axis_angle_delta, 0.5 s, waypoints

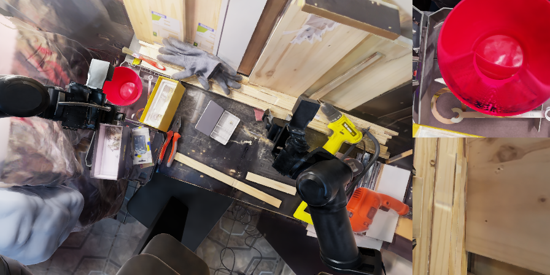R 503 -8 83, 56 22 -80, 37 -93 0, 64. L 174 411 88, 1 1 -100, 41 -91 0, 20. Camera 291 137 718, 1 0 -100, 61 -79 1

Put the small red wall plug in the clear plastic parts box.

right position: 0.0 0.0 0.0; gripper: 5.3
left position: -0.2 -0.2 -2.4; rotation: -0.29 0.96 -0.02 2.0; gripper: 1.9
